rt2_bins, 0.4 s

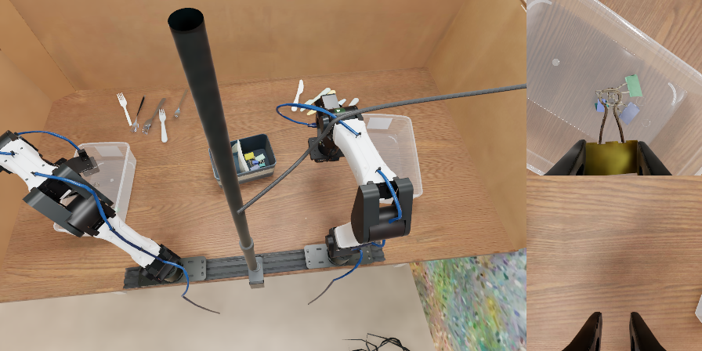R 268 -232 164, 16 0 -99, 0 -100 0, 19. L 242 490 167, 11 -16 -98, -88 -48 -2, 32. Camera -188 -23 965, 46 -2 -89, -9 -100 -2

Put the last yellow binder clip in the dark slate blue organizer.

0 128 128 128 128 128 128 202 127 80 129 126 134 155 178
